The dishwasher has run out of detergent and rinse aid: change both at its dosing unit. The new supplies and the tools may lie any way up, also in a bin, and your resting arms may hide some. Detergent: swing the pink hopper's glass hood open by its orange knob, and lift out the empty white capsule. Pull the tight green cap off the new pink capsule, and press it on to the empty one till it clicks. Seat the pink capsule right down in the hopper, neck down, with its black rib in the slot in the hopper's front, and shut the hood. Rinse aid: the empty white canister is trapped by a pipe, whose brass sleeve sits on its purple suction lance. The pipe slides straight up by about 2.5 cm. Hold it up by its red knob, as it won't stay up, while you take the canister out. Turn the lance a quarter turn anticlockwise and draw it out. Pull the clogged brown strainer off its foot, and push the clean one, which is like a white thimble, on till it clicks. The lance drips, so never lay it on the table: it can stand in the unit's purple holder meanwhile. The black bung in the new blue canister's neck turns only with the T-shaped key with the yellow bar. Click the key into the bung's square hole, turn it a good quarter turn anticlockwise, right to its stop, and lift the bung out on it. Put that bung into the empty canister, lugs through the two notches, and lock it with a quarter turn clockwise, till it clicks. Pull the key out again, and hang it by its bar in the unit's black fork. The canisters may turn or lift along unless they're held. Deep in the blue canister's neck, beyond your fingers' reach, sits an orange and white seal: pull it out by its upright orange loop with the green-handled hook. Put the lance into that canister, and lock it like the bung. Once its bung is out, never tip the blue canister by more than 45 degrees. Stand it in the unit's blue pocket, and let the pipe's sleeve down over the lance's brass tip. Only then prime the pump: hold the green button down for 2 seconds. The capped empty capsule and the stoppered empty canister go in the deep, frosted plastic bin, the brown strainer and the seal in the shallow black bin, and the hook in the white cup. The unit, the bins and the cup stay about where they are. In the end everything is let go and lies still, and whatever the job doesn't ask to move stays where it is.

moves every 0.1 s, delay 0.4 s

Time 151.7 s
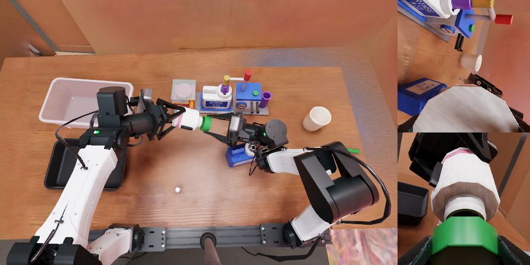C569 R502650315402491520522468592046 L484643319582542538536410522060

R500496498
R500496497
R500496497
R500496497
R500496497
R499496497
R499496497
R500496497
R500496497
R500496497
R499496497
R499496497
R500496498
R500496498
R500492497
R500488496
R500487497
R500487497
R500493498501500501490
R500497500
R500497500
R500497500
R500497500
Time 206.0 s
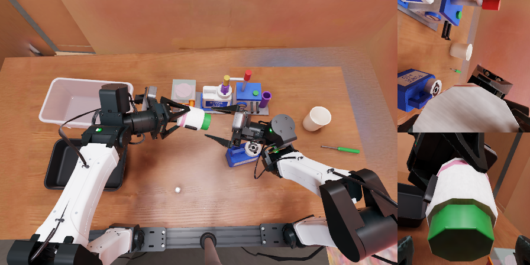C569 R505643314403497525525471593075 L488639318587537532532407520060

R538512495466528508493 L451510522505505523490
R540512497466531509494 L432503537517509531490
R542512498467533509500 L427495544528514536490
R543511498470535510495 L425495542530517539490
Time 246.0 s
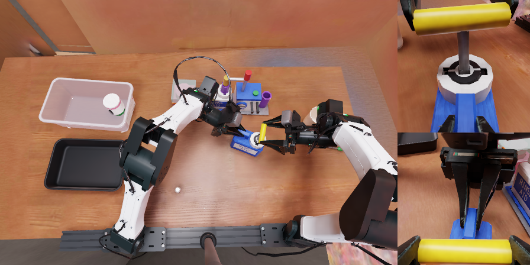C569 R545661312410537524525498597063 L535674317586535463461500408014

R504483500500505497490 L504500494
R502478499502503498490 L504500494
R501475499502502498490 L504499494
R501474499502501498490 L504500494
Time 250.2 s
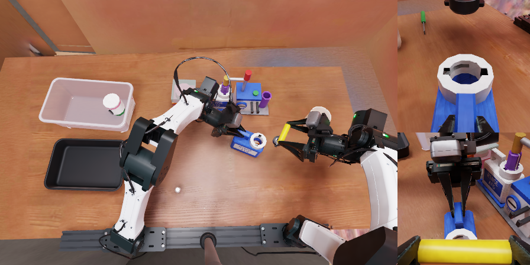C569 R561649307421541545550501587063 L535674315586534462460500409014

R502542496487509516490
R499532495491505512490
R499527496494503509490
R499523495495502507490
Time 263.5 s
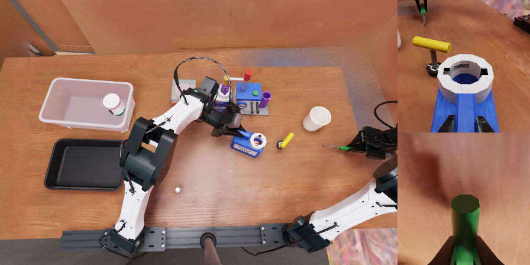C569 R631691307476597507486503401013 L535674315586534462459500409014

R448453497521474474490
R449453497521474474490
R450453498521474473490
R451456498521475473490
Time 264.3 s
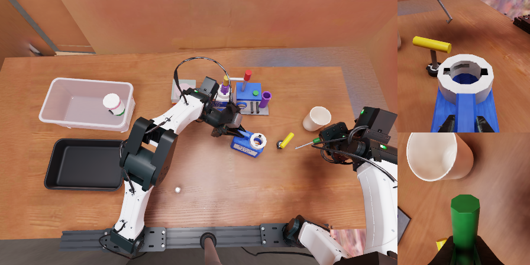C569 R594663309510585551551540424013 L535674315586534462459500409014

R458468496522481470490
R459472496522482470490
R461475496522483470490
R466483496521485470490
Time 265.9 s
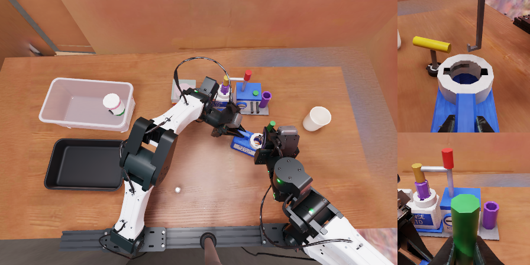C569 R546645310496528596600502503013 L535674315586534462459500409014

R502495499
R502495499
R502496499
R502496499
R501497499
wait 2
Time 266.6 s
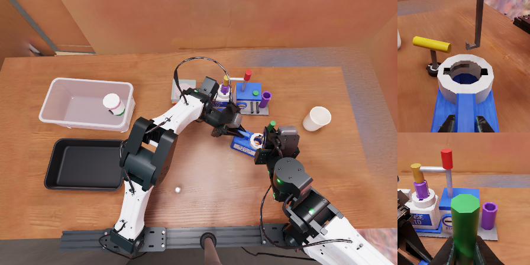C569 R546645309497527596600501503013 L535674315586534462459500409014

hold
R501507503498499501490
R501516507495499501490
R500521506494499501490
R499522504495498501490
R498521502496498501490
R499518501498499502490
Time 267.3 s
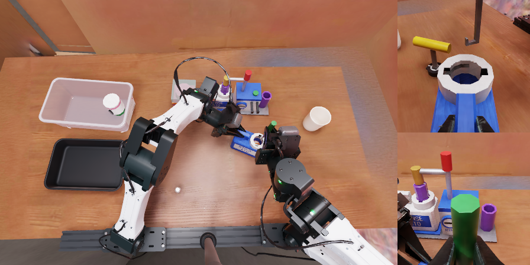C569 R547644310497526596600501503013 L535674315586534462459500409014

R499518501
R500519500
R500515500
R500510500
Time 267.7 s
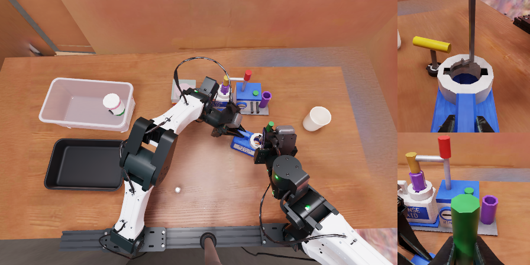C569 R547650311496530595600500504013 L535674315586534462459500409014

R499504500
R498502499499500501490
R498502499
hold
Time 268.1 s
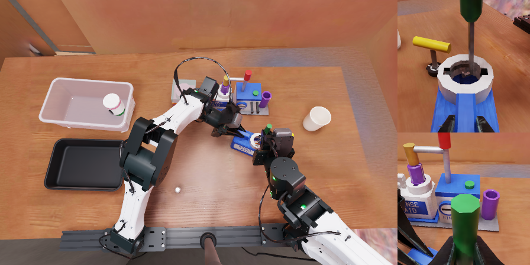C569 R547654311496530595600500504013 L535674315586534462459500409014

hold
R500502500
R500502500
R500502500
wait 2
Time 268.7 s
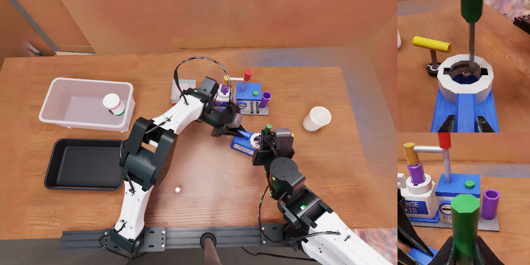C569 R547654311497530595600500504013 L535674315586534462459500409014

hold
hold
hold
R499498501499500501490
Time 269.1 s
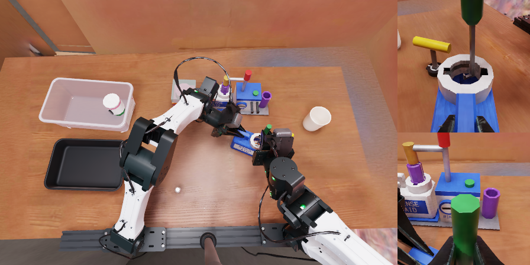C569 R547654311497531595600501503013 L535674315586534462459500409014

R498496501498500502490
R499498499498500502490
R499498497500500502490
R498497497
R499498496
R500499497
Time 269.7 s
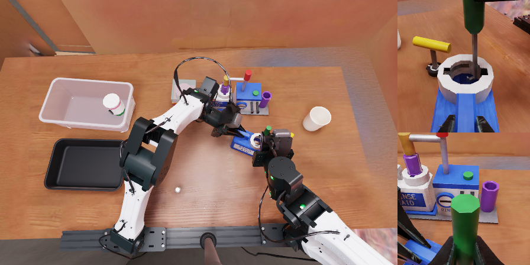C569 R547657310498534594600500503013 L536674315586534462459500409014

R500500497
R500506498
R500511499499500499490
R500515499
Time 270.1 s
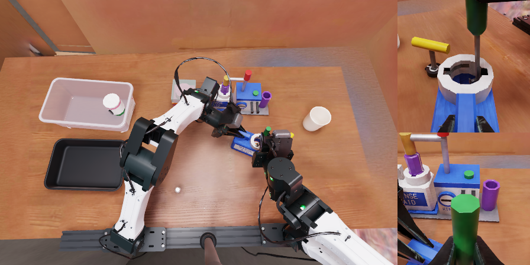C569 R547656309497534594600501503013 L536674315586534461459499409014

R500517500
R500517500501499499490
R500518500
R500521497498498498490
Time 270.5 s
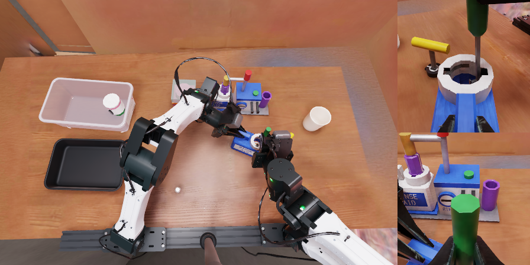C569 R547657309497534594600501502013 L536674315586534461459499409014

R500523494494497496490
R500518494495497496490
R500517494495497496490
R501510496498498498490
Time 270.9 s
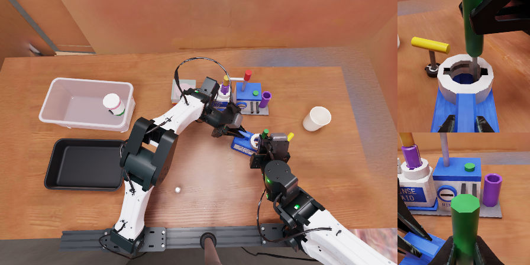C569 R547662310497533594600502502013 L536674315586534461459499409014

R501502499500500500490
R501502498
R501503498
R501503498
R501503498
R501503498
R501503498
R501503499
R501503499
R500503499
R500503499
R500503499
R500503499
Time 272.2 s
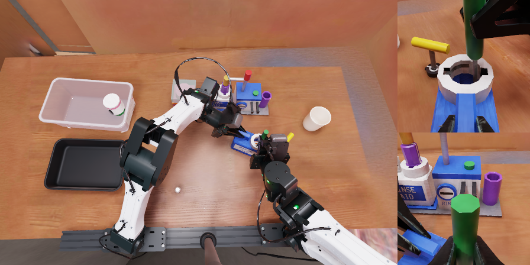C569 R547662309497533594600502502013 L536674315586534461459499409014

R500503499
R501503500
R501503500
R500503499
R500503499
R501503500
R500502500
R500503500
R500502500
R500503500
R500502500
R500503500
R500503500
R501503503
R502503507500499500490
R501503510
R501503511500498499490
R500500507501498499490
R500497505502497499490
R501496501502498498490
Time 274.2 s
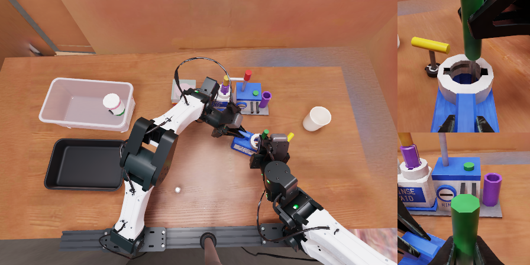C569 R547662310498532595600503501013 L536674315586534461459499409014

R501493499502498498490
R501490498503499498490
R501487498504499499490
R501486499504499499490
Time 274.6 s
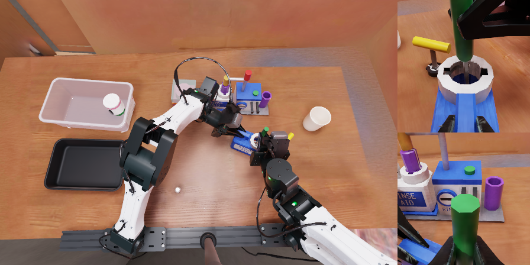C569 R547662312496531595600504503013 L535674315586534462459500409014

R502486498504499499490
R500478500505499500490
R498469503506500501490
R498465505506499502490
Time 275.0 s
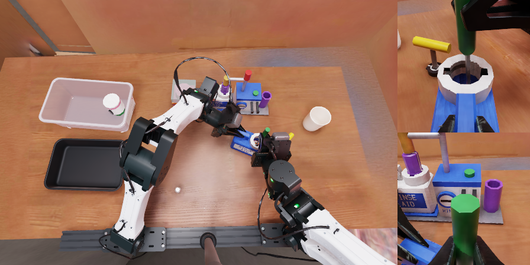C569 R548661311496529596600504504013 L535674315586534462459500409014

R499461507506500502490
R498457507507500502490
R498456507507500503490
R498451507508500503490 L500502501
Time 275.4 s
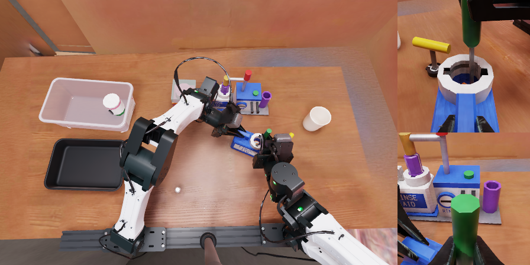C569 R548659310495529595600503504013 L536674315586534462459500409014

R498446507509500504490 L499504502501499503490
R498441507510500505490 L499505502502499504490
R500450505508500503490
R500457504506500502490
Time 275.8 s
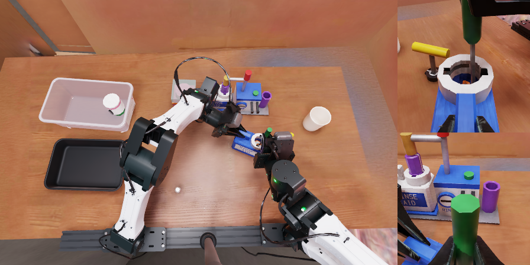C569 R548657309495532595600501505013 L536673314586532461459499409014

R501456504505500502490
R501462503505500502490
R501468503506500502490
R500481502504500501490
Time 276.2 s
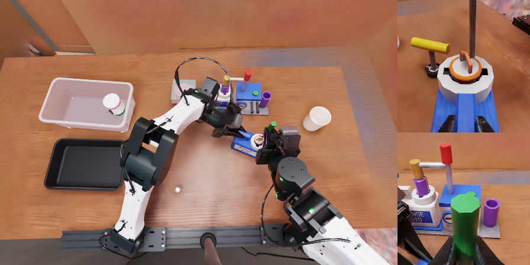C569 R547647310494528596600504505013 L536674315586534461459500409014

R500489501503500500490
R500489501
R500488502
R501488502
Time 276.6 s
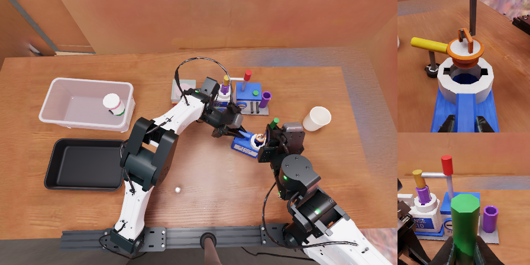C569 R547642310495528596600504505013 L536674315586534461459500409014

R501489502
R501488502
R501489502
R501488502
R501489502
R501489502
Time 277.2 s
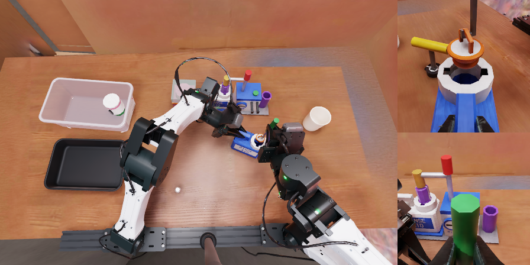C569 R548642310495528596600504504013 L536674315586534461459499409014

R501489502
R501488502
R501489502
R501489502
R501489502
R500489502
R500489501
R500489502
R501489502
R501489502
R500489502
R500489502
R500489502
R500489502
R500489502
R500489502
R500487502503489500490 L500500500500500500530
R498486502503476499490 L500500500500500500530
R493485500503465499490 L500500500500500500521
R482490497501456498490
R473493494501449497490 L500503500
R469487491502446498490 L500503500
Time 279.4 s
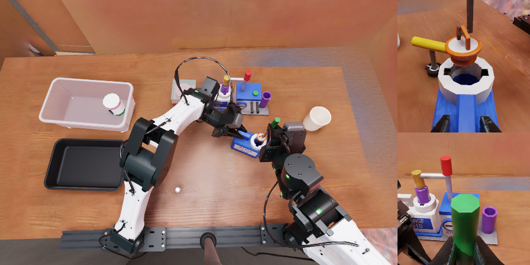C569 R550641311493527596600503506013 L536673315586535462459499409032

R468483489504445499490 L485495509500500499500
R470479487506445500490 L471485518501499498500
R475479486508458501490 L481476515505493493500
R479476487511472501490 L497476505507488489500
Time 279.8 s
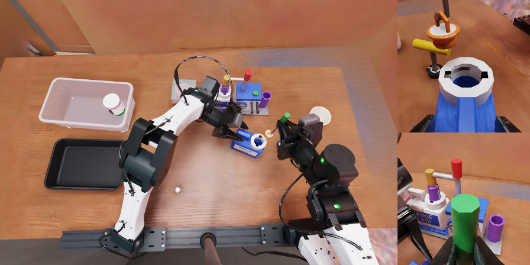C569 R554640313467529590594503534013 L536673315586535462459500409043

R485478489511483501490 L520476476493479489509
R492482494507490501490 L538474458478472489509
R495485496505494501490 L529492460465478496500
R497487498504496501490 L516510476463482502500
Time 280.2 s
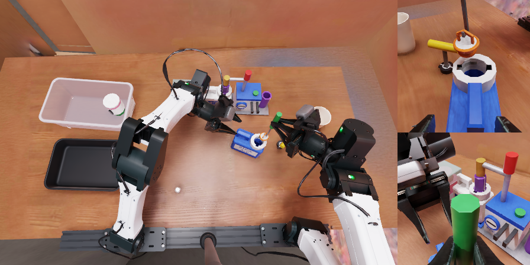C569 R549641313434532568573505569013 L530667320589534469464510407043

R498488499503497501490 L504519493467487506500
R498488499503497501490 L499517504479491506500
R498488499503497501490 L498511505489494504500
R498488499503497501490 L498511503493496503500
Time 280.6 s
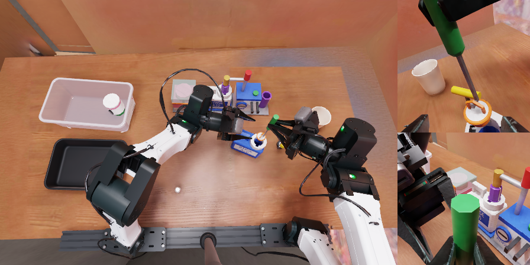C569 R546639311428529563566502575013 L539656311597518486482524405051

R499488499503497501490 L499510502495497502500
R499490499503497501490 L498510501496498502500
R500494499 L498510501496498502500
R500496500 L498510501497498502500
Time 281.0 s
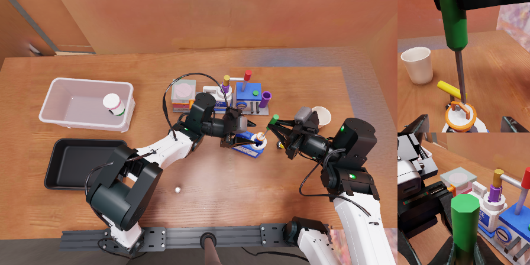C569 R546639311428529563566502575013 L540658310597520489488504401051

R500497500 L498510501497498502500
R500497500 L498510501497498502500
R500497500 L498510501497498502500
R500497500 L498510501497498502500
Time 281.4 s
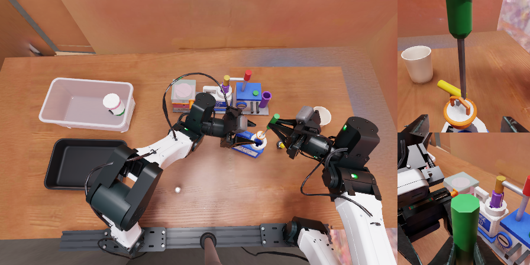C569 R546637311426527562564501577013 L540658310597520490489503401051

R500497501 L499509501497498501500
R501497501 L499506501
R501497501 L500505501
R501498501 L500505501
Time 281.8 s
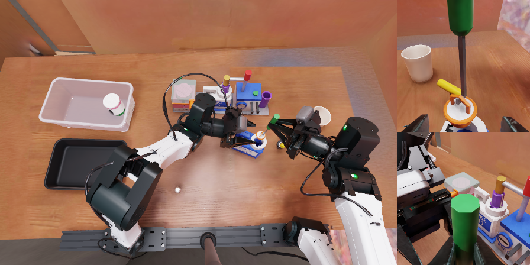C569 R546637310426527562564501577013 L540658310597520490489502401051

L500504501
L500504501
L500504501
L500504501
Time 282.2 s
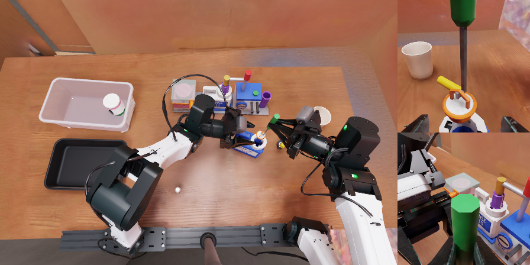C569 R546636310426526562564501577013 L540659310597520491491500400051

L500504501
L500504501
L500505501
L500505501
L500505501
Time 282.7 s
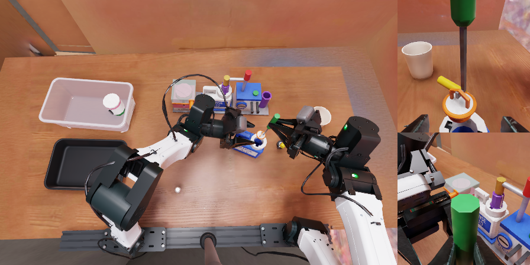C569 R546636311426526562564501577013 L540659310597520491491500400051

L500505500
L507509504499500502500
L515514508
L520513508
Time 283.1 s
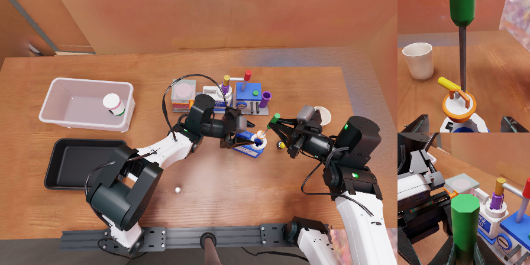C569 R546636311426526562564500577013 L540659310598520491491501400051

L523507506
L522499502
L520497502
L515497503
L511497504
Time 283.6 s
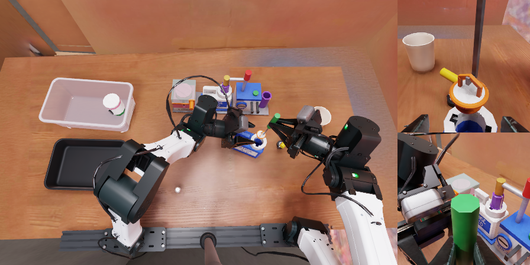C569 R546636311426526562564500577013 L541664312597522492492498400051

L507492501
L505488499502501498500
L505488498502501498500
L505488498502501498500
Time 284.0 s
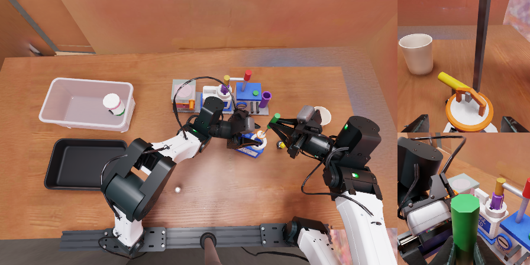C569 R546636311426526562564500577013 L546665311597523492492498400051

L505489498502501498500
L505489498502501498500
L505489498502501498500
L505490498502502498500
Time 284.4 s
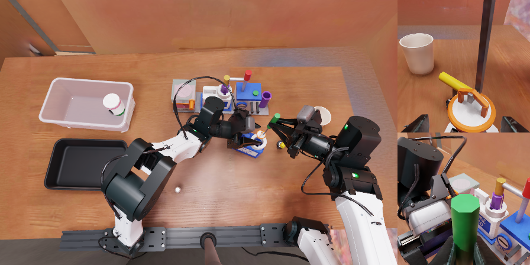C569 R546636311426526562564500577013 L546665312597523492492498400051

L505490498502502499500
L505490498503502499500
L505490498503502498500
L505489498503502498500
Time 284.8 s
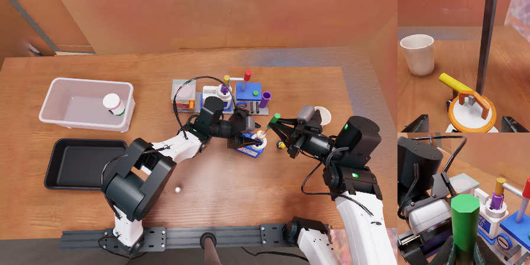C569 R546636311426526562564500577013 L546664312597522492493497400051

L505489498503501498500
L505489498503502498500
L505489498503502498500
L505490498503502498500
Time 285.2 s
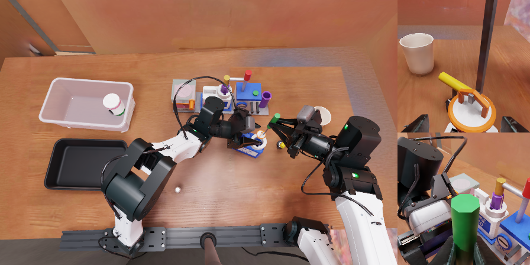C569 R546636311426526562564500577013 L546665312597523492493497400051

L505490498503502498500
L505490498503502498500
L505490498503502498500
L505490498503502498500
L504490498503501498500
L503490499502501499500
L502491500
L502491501
L502490501
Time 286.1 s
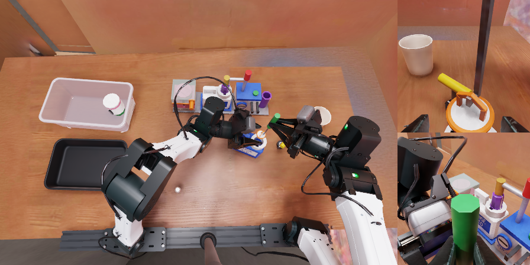C569 R546636311426526562564500577013 L547664311597522492492497400051

L502491501
L501492500
L501491501
L502488501
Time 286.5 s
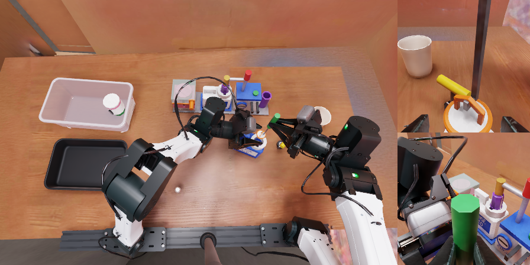C569 R546636311426526562564500577013 L547664311597522491492498400051

L504484501503501498500
L504481501503501498500
L504481499503500498500
L503483499
L502485500
L500494500500499500500
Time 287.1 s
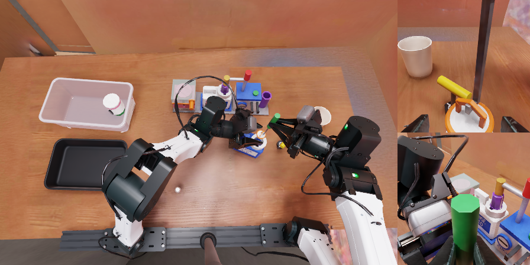C569 R546636311426526562564500577013 L547664311597522491492497400051

L498501500499499501500
L498501500499499501460
L499501500499499501460
L499501500499499501470
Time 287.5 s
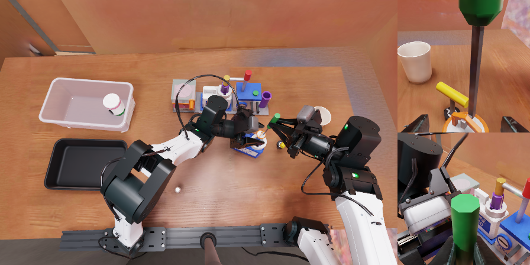C569 R546636311426526562564500577013 L548662311597522491491499400051

L499501500499499501472
L498501500499499501472
L499501500499499501472
hold
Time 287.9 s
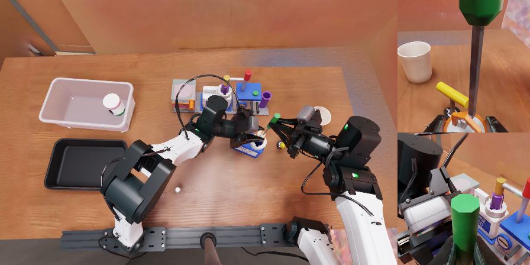C569 R546636311426526562564500577013 L548662311597522491491499400029

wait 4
R497504500499499499490
R495508500498497499490
R499509499498498498490
R503509498
R505503495 L499499499
